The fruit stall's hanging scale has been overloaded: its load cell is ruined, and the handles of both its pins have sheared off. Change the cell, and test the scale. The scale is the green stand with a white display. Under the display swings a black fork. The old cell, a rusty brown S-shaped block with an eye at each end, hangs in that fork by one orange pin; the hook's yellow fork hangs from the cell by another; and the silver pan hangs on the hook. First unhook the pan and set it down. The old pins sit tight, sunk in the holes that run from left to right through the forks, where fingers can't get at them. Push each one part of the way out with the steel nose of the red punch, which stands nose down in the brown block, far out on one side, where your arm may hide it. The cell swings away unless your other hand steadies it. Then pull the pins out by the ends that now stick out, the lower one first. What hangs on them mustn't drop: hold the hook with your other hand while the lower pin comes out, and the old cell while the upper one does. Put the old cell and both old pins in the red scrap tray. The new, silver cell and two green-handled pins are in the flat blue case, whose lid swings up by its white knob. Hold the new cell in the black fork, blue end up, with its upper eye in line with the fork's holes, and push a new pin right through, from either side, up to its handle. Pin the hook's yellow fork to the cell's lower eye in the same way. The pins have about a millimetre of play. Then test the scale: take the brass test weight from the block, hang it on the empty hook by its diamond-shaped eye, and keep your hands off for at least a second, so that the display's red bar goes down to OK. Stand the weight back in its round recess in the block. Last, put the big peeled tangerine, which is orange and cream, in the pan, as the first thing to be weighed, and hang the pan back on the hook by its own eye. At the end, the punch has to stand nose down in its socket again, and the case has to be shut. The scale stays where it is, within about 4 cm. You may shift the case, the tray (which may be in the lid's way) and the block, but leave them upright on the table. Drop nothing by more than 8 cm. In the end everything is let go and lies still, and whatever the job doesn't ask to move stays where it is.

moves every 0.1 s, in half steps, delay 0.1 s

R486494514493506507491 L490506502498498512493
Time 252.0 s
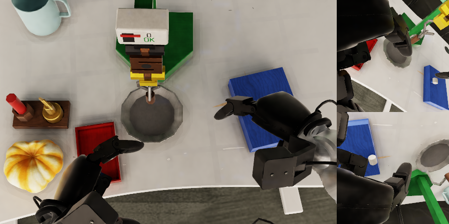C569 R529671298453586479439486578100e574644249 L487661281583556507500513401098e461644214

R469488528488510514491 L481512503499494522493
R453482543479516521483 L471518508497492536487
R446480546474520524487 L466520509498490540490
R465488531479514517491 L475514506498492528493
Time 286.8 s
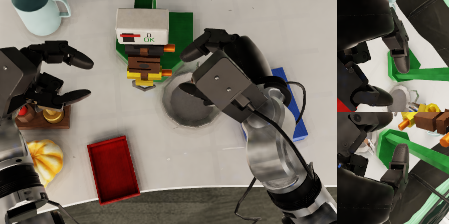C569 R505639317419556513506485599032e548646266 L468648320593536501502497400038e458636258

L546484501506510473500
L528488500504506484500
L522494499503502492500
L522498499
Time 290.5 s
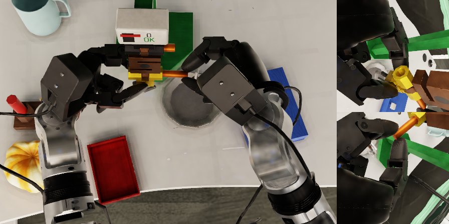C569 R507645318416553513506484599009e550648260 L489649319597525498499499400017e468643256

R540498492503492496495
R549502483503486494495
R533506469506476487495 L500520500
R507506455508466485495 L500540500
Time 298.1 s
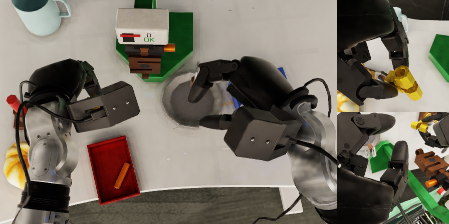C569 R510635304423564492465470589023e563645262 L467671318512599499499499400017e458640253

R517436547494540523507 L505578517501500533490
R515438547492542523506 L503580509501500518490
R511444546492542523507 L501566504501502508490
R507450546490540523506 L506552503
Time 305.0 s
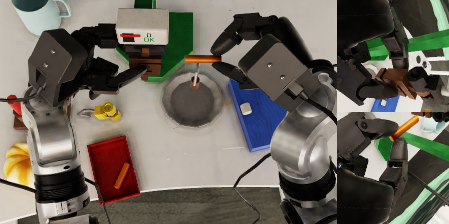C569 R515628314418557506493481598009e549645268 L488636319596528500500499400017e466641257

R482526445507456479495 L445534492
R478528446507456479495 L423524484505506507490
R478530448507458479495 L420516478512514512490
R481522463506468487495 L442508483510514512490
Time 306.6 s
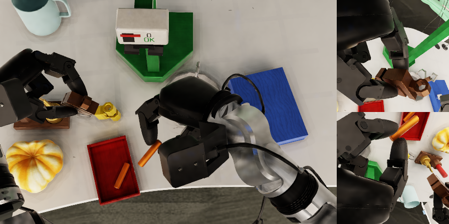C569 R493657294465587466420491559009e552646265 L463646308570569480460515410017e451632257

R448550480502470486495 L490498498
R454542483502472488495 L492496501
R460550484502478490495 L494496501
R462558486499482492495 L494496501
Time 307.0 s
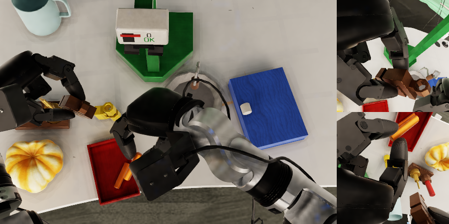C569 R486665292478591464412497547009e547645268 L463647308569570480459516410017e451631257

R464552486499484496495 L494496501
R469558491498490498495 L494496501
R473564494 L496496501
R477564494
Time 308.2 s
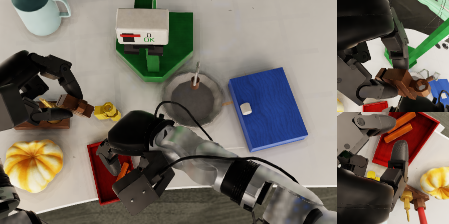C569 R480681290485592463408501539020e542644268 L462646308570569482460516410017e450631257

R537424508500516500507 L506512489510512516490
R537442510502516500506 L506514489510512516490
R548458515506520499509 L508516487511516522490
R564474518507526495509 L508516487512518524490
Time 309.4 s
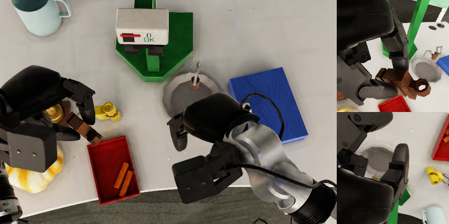C569 R512668295483596476430505571033e563647259 L465653301539591483434515427017e450634253

R573484537511536492507 L511522481516522527490
R558488531509530493506 L508518485513518522490
R554490541509532493507 L508518485514518524490
R557494549509538491507 L511522483516522527490
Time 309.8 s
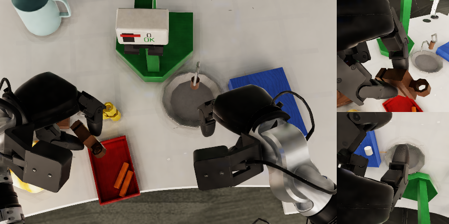C569 R521666300484597484442504582036e567646257 L466656298526596488425512435017e450635250

R565498563512544488506 L512534477519526533490
R564498569512546486506 L514542478519526533490
R547498550510532489505 L510532485513518522490
R540502545507530491505 L507538491510512516490
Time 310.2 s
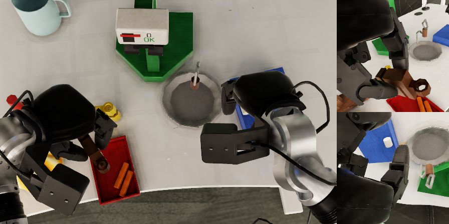C569 R529666309488599492462503592037e566645259 L468662295507600495415504447017e451637248

R538504542507528493505 L505544495507508509490
R538506544507528493505 L505552493505508509490
R532504531507522495500 L501538494501504506490
R521510523505514497500 L501532494
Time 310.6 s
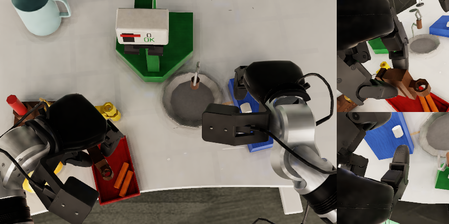C569 R533668315490599495473502596038e565645261 L469669294502600499413502450017e452639247

R515514519505508497500 L502528498
R512516516502506498500 L502528498
R508514511 L502526498
R506512511 L502522498
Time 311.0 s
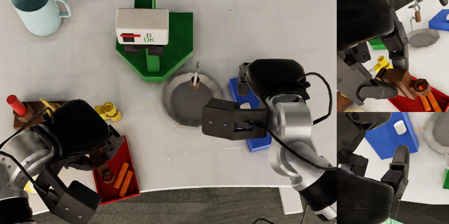C569 R534671317491600497476501597038e564645261 L468673294502600499413501450017e453639247

R508512511 L504520499
R508512511502504500500 L504520499
R507510509 L504516499
R507504507 L504512499
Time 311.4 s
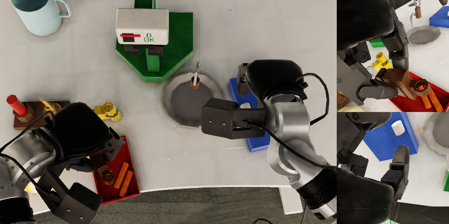C569 R534673318491600497476501597038e563646261 L468675294502600499414501450017e453639247

R507500505 L504506499
R505496505 L506504499
R507496505 L506504499
R507496505 L506504499
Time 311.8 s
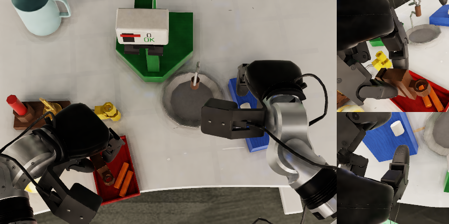C569 R534674318491600497476501597038e563646261 L468676294502600499413501450017e453639248

R507496505 L504502499
R506498503
R504498503
hold
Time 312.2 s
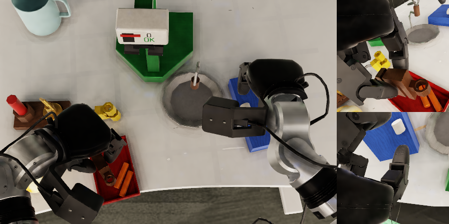C569 R535674318491600498477500597038e563646261 L469676294502600499413501450017e453639248

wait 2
R502516500 L500510500510506503490
R502534500502502498500 L500522500517510507490
R502548498 L496536497524516514490
R501552496 L495542495528518516490
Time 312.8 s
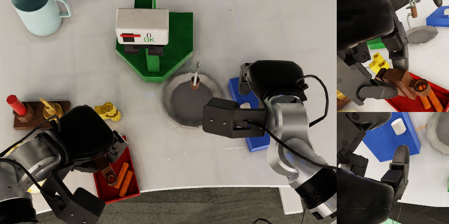C569 R535678319492600499479499598038e562646260 L470679294501600507411504455017e453640246

R501534496500500500460 L492542497528516516490
R498518498500500500460 L492538499526514516490
R498506498500500500472 L492524499517508511526
R496504497500500500487 L492512499507504507526
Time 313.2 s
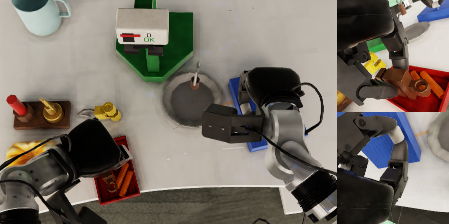C569 R536681319492600500479499598017e561647259 L469685293495597522407503464017e453641244

R496504497500500500487 L494504499501500504520
R496504497500500500487 L494504497499500504514
R508484499 L494472499499500504510e487492494
R520462501 L494444499500500502508e483490489
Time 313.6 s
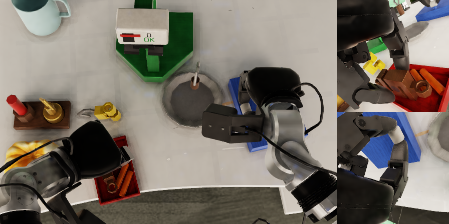C569 R536681319492600500479499598017e563646260 L468684294492597522407501464031e452640243

R534444505 L502414498499500496507
R543438509 L508402499497500491506
R551446512500500500490 L514414502489500478506
R555454512 L521430505483500467505
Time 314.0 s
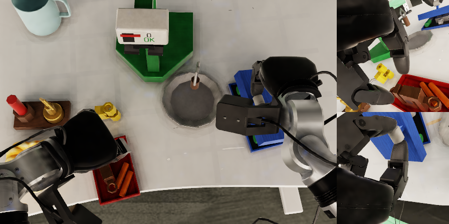C569 R542671320493600500477499597017e568644261 L469670294495598520406503465033e450638244

R553466512 L525452506476498460506
R551472512 L526466502472498459505
R533486507 L528472502472498459506
R518494503 L526472504472498459506
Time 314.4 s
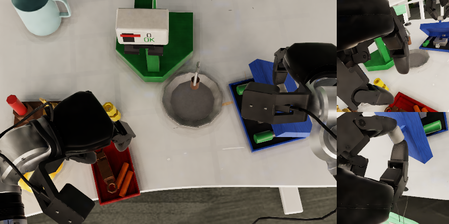C569 R550666322493600500477499597017e572641261 L474662295517598506409519463034e449635249

R508500501 L526472504472498459506
R506500501 L525472506472498459505
R508500501 L526472504472498459506
R508500501 L527472506472500459505
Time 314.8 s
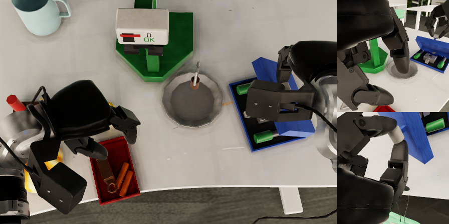C569 R550666322493600500477499597017e573641261 L479658296539592491415532459035e450633254

R506500501 L525470506474500460506
R504502501 L527470508474498460505
R504502499 L525470508473498462506
L525470508472498461506
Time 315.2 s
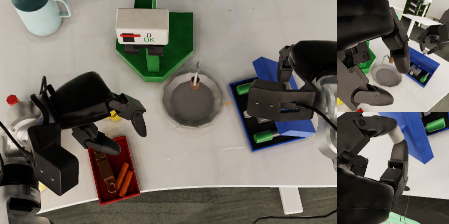C569 R550666323492600500477499597017e573641261 L484653297559578477423544453036e454633259

L525470510473498462506
L525470510473498462505
L525470510473498462506
L523470510473498462505
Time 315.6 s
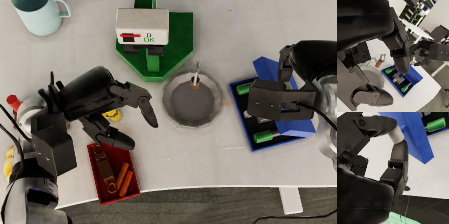C569 R551666323492600500477499597017e573641261 L489648299574558467435552445037e458634261

L513480508482498475505
L511484506483498477505
L512486504485500479505
L516484504485500478505
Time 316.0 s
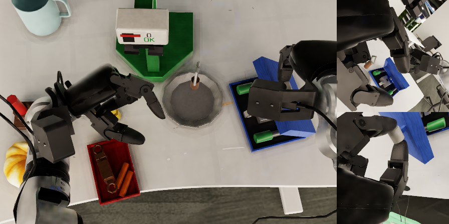C569 R551666323492600500477498597017e573641261 L492645300583542462444555439037e460635261

L512486504490500484505
L510488503490500486506
L512488504490500486506
L514486504488500484505
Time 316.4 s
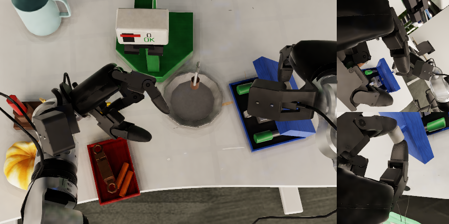C569 R551666323492600500477498597017e573641261 L494643300586531460449556435038e462636261

L512486504490500484505
L508490501494502489505
L504496501497502495505
L502500500500502498505
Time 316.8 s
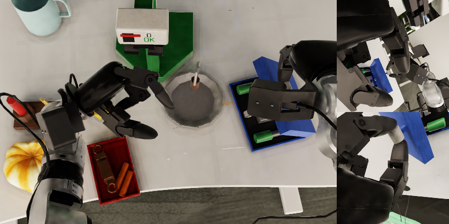C569 R551666323492600500477498597017e573641261 L495641301588524458453557432038e463637261

L500500500500500500505
L500500500500500500505
L500498500502500500505
hold
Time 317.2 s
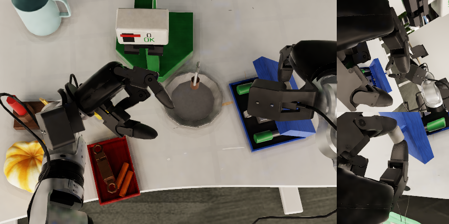C569 R551666323492600500477498597017e573641261 L495641301588523458453557432038e463637261

hold
R477516494
R453530489
R438548484500498498490
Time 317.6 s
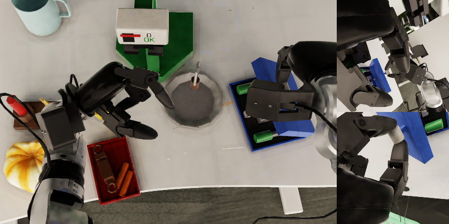C569 R547668322491600499478499597017e571642261 L495641301588523458453557433039e463637261

R440554485
R461538490
R469538489
R469544489
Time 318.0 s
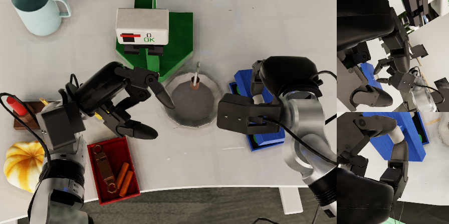C569 R539675320491600500478498597017e566645260 L495641301588523458453557433039e463637261

R481540479500482498490
R496524471498468498490
R508510463498454500490
R506504458498452502490
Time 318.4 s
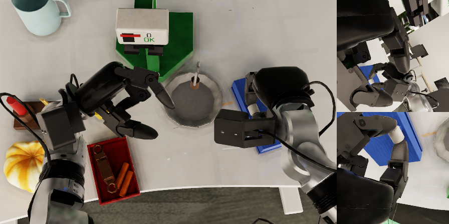C569 R540680317494600500465498594017e568645257 L495641301588523458453557433039e463637261

R504502458497448504490
R502500460495448503490
R500498464495448503490
R500500464495448505490
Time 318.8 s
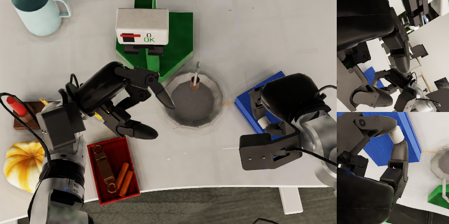C569 R544680311496600498441499581017e577640255 L495641301588523458453557433039e463637261

R500502464495448505490
R502502462495448505490
R501504464495450503490
R501504464495448503490
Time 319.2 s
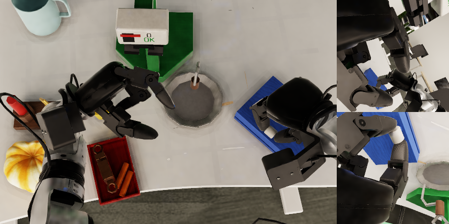C569 R546680307497600496421500561017e582635257 L495641301588523458453557433039e463637261

R503504466493448503490
R505502466493448503490
R507504469493448503490
R509504469493448503490
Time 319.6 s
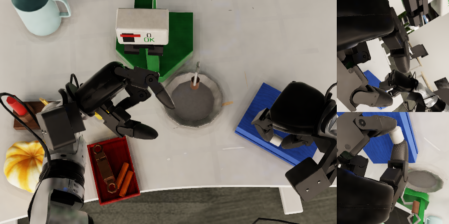C569 R548680304498600495407500536017e583631261 L495641301588523458453557433039e463637261

R510506471494450501490
R512506474494450501490
R514506476494450499490
R516506476492450499490
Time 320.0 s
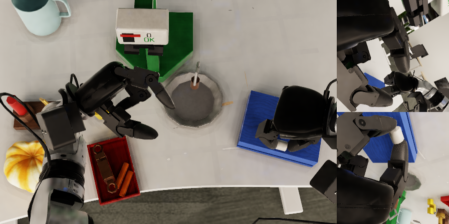C569 R550680302499600495400499508017e581628267 L495641301588523458453557433039e463637261

R515508478492450499490
R515510478490450498490
R517510480492452497490
R519510483492452497490
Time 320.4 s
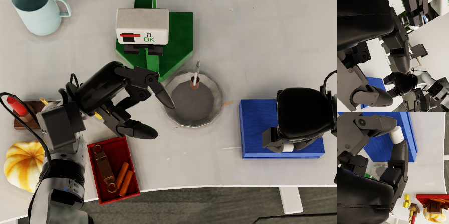C569 R552680302500600495402499479017e577625275 L495641301588523458453557433039e463637261

R518508487493456495490
R518508489493458495490
R516508490495474495490
R511508492497488495490
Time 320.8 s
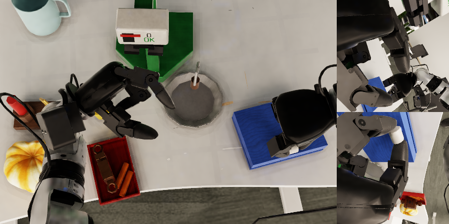C569 R554680301501600494410498456017e573623279 L495641301588523458453557433039e463637261

R507504495497496495531
R505502495497498495531
R505504495497500495523
R503502496498500498516e499488506
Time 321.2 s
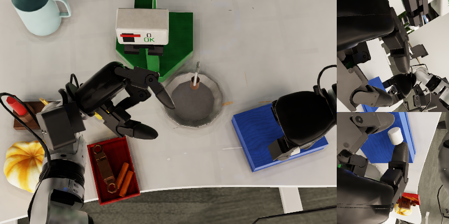C569 R554680300502600493411499455031e574622280 L495641301588523458453557433039e463637261

R506488499502512498511e521478493
R504472499508526503508
R500462498511536508507
R491456503513536510506
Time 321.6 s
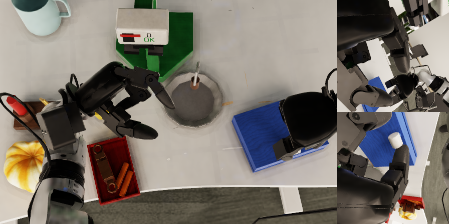C569 R557678299504600496406502466037e579620276 L495641301588523458453557433039e463637261

R487464508511558510505
R484476512509578507505
R479480515507600509500
R478478525509612509500
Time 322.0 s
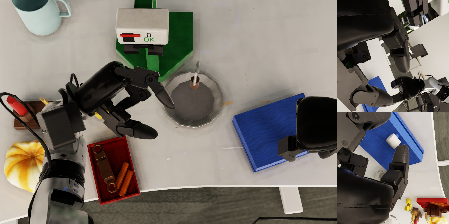C569 R558677296503600496400503506038e587618265 L495641301588523458453557433039e463637261

R482478526509618509500
R484478526509620507500
R490480525508614503500
R497482520508608501500
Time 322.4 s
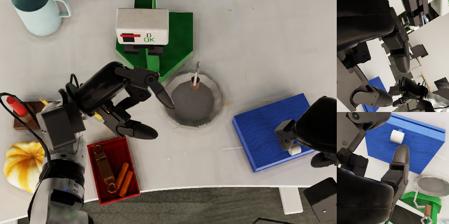C569 R556676298499600498427501568038e592619254 L495641301588523458453557433039e463637261

R500486514506588501500
R505488507504574501500
R507490505502544498500
R506492503502520498500
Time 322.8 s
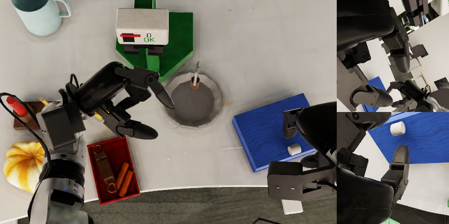C569 R555675299497600499465500594038e590624251 L495641301588523458453557433039e463637261

R504496503
R498496502
R498496502
R498496502
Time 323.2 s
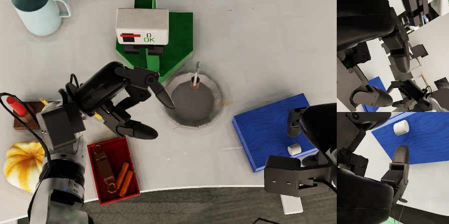C569 R556675299498600499467501594038e590626251 L495641301588523458453557433039e463637261

R498496502
hold
hold
hold
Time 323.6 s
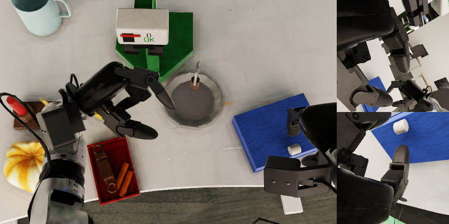C569 R556674299498600500467500594038e589626251 L495641301588523458453557433039e463637261

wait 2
R498514500498502498500
R498528498
R501542496497504495500
R503544496495506495500
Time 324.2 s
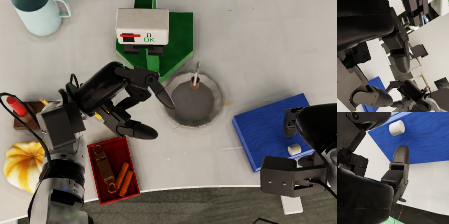C569 R555677299498600499468500595038e588628251 L495641301588523458453557433039e463637261

R500530498497504495460
R502516498498502498460
R504506499498500498472
R502504498500500498488
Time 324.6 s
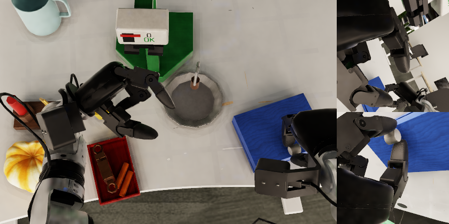C569 R554681299499600498469502595016e587630251 L495641301588523458453557433039e463637261

R502502498500500498488
R502502500500500498488
R504500499500486500490
R507500497498474500490
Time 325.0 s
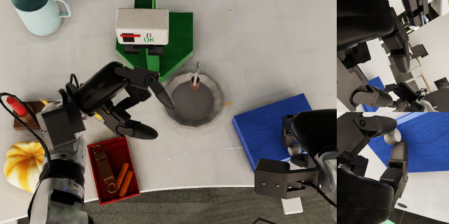C569 R555681299500600498467502595016e588629251 L495641301588523458453557433039e463637261

R507498495498462502490
R505498493497458504490
R503498492497454504490
R501500494497454506490
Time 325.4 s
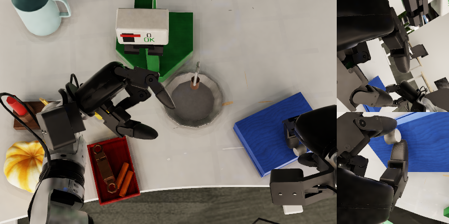C569 R557681298502600499446502584016e590624252 L495641301588523458453557433039e463637261

R501502496497454506490
R501504494497454506490
R503504494495452505490
R505504495495452503490
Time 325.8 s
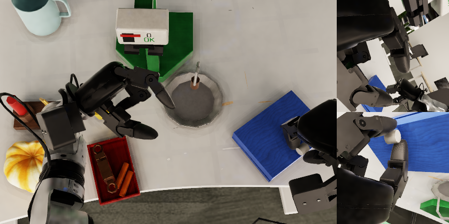C569 R558681299501600500426501567016e591620255 L495641301588523458453557433039e463637261

R507504497495452503490
R509504497496452501490
R508504499494454501490
R508506499494454501490
